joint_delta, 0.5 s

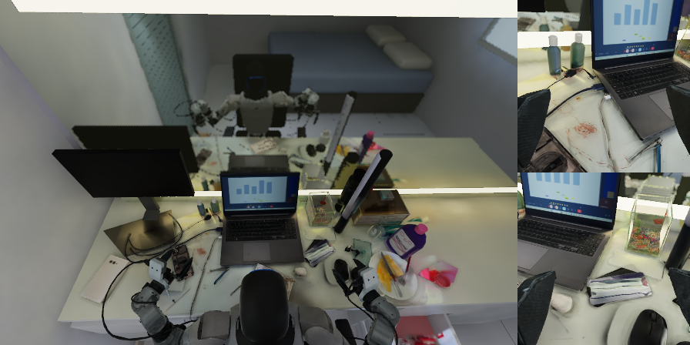R joints 30 -41 -90 -39 62 64 59, 162 -286 202, 89 35 -29, 36 -93 -2, 82. L joints 2 45 75 -32 -37 74 -70, 219 288 184, 89 -44 -15, -42 -89 14, 82. Camera -88 33 995, 65 -3 -76, -3 -100 2

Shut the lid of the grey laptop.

L284482206700519363653500
